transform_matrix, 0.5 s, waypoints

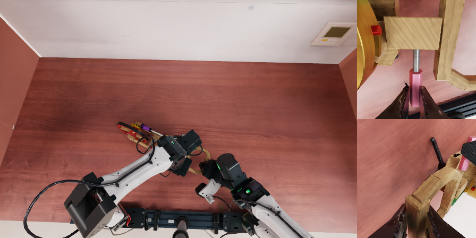R 194 -69 94, 41 53 -74, 30 69 66, 18. L 187 32 100, -3 -6 -100, -42 -91 7, 11. Camera 47 17 934, 38 2 -93, 4 -100 -1
right matrix: -0.858 0.303 0.415 0.194 0.499 0.685 0.531 -0.069 -0.124 0.662 -0.739 0.094; gripper: 0.018
left matrix: 0.908 -0.418 -0.026 0.187 -0.419 -0.906 -0.064 0.032 0.004 0.069 -0.998 0.100; gripper: 0.011

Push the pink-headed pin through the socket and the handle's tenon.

right matrix: -0.858 0.309 0.411 0.194 0.500 0.684 0.530 -0.068 -0.117 0.660 -0.742 0.094; gripper: 0.000
left matrix: 0.907 -0.419 -0.030 0.195 -0.420 -0.906 -0.052 0.029 -0.006 0.060 -0.998 0.100; gripper: 0.000
